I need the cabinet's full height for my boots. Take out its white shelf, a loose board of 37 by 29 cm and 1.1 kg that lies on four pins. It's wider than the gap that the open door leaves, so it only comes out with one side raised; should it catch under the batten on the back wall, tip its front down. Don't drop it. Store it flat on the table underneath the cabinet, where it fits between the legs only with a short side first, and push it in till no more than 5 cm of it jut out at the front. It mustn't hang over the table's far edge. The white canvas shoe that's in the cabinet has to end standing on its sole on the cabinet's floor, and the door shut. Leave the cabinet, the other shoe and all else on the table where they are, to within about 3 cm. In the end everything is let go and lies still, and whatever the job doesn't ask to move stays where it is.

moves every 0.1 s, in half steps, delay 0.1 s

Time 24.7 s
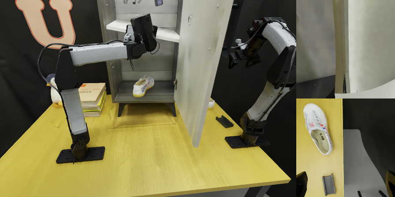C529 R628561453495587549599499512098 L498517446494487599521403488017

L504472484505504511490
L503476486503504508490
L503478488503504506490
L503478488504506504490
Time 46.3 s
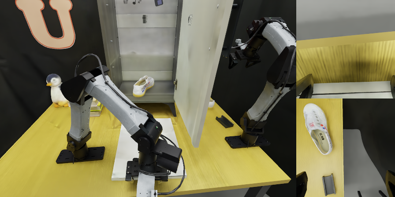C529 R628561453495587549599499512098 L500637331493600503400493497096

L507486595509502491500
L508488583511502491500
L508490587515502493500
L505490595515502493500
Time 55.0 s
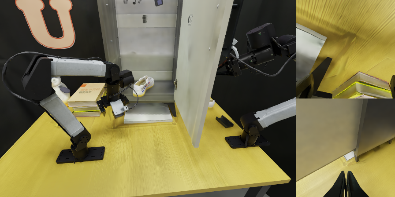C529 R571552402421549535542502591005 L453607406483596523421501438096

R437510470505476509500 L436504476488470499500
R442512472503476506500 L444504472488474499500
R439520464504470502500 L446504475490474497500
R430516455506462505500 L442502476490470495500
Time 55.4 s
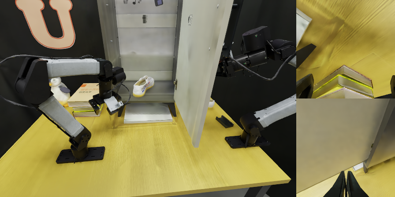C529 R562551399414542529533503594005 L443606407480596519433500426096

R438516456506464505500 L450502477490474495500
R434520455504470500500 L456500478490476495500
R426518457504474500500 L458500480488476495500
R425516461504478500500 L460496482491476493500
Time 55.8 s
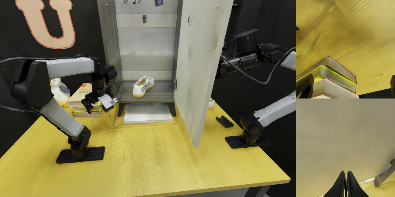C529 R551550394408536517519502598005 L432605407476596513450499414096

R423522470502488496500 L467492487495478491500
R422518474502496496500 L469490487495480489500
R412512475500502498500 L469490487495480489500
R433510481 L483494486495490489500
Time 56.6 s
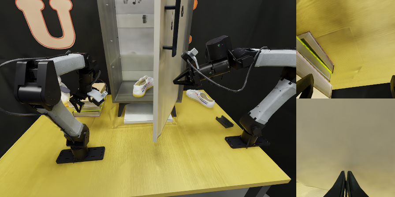C529 R525556389410541518519499598004 L416600408475597505479500402096

R422482539499536506500 L475496491493478487500
R421484543499538506500 L477496494495480485500
R430482553499540506500 L477496494495478485500
R437480564499544508500 L474494495495478485500
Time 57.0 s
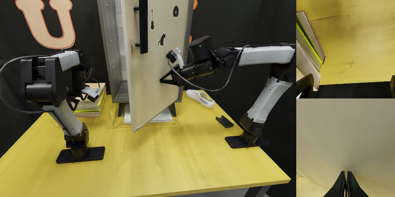C529 R512557394415541532534498594004 L408599409477597501497500400096

R445480567499542508500 L478496496495480485500
R452482576499544508500 L496500496495490485500
R457484588499546506500 L513504493495500487500
R465484589501544506500 L523504492497504488500
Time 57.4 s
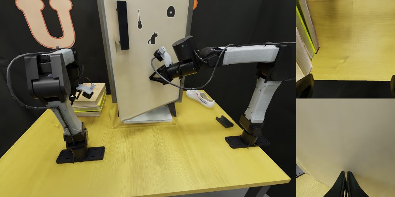C529 R502556402421541546550498587004 L402597409479598498508500400096

R471484596501544506500 L523506492497506490500
R478486600501544506500 L523506492497506490500
R486486583501538506500 L523506492497506490500
R492486582501536506500 L519504494497506492500
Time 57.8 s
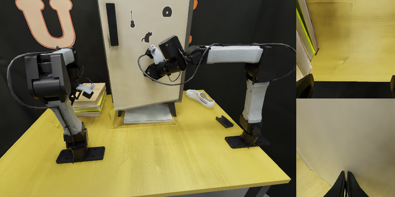C529 R496556414431540560565498576004 L403598409481598497508499400096

R496486580501534506500 L513504495499504494500
R497486570501528506500 L508502497
R502490562502524504500 L506502497
R506490545502518504500 L504502496
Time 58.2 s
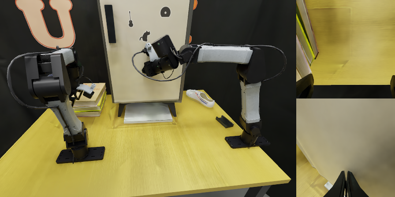C529 R494556423438540567573499568004 L404598409483599497507498400096

R505490529502512504500 L502502496
R512486501502510502500 L500502496
R518482484500508502500 L500502496
R530470463500508504500 L500502496
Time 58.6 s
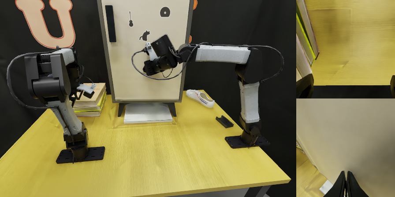C529 R496556426441541570575497566004 L405598409483599498507499400096

R540452442499506506500 L500502496
R549436430501504510500 L500504496
R561418434500504516533 L498502498
R568412442500506518533
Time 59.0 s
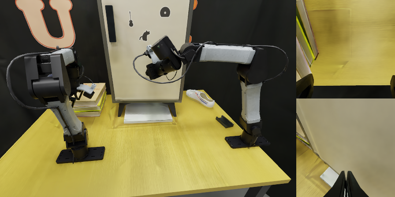C529 R501555415442544568574494567021 L405598408484599497506498400096

R556430463501506514516
R549442469501506512531
R547450470501506510531
R546448466499504512514
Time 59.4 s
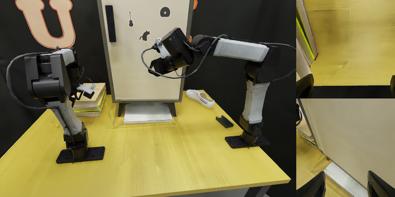C529 R508550408442544568574494567067 L405598408484599497506498400096

R536446477501504514500
R534446485500506516531
R534450485501504512531
R532454483501504512515
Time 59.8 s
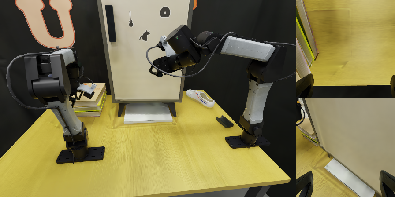C529 R512547404441544568574495567097 L405598408484599497506498400096

R530452485501504512500
R529452489501504512500
R529454491499504512500
R527456491499504512500
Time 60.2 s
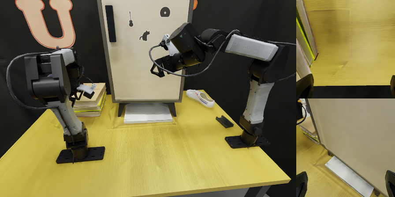C529 R514546402441545568573494568097 L405598408484599497506498400096

R527456489501504514500
R523458492501504514500
R522462498501504512500
R518468502501504510500
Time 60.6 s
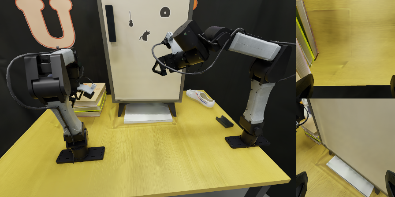C529 R515544400440544567573496568097 L405598408484599497506498400096

R516470502501504508500
R516472502501504508500
R516470502501504510500
R514472499501504508500
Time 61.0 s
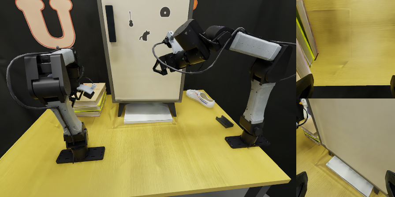C529 R516543400440543568574497567097 L405598408484599497506498400096

R510480499501502506500
R504490500
hold
R496504500
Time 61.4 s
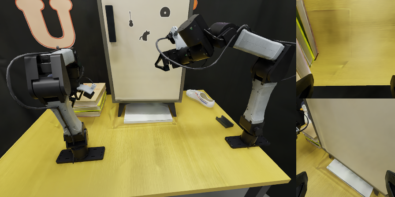C529 R518539400440541569575499566097 L405598408484599497506498400096

R496504500
R496504500
R496504500
R496504500
R496504500
R498504500
R498506500
R498506500
R498506500
R498506500
R498506500
R498506500
R498506500
R498506500
R498506500
R498506500
R498506500
R498506500
R498506500
R498506500
hold
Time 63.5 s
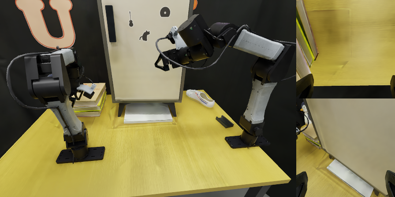C529 R518540400440541569575499566097 L405598408484599497506498400096

hold
hold
hold
hold
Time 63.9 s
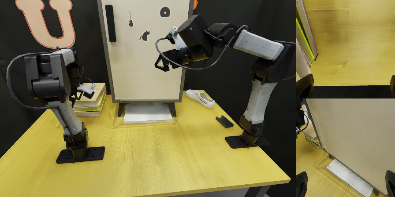C529 R518540400440541569575499566098 L405598408484599497506498400096

done
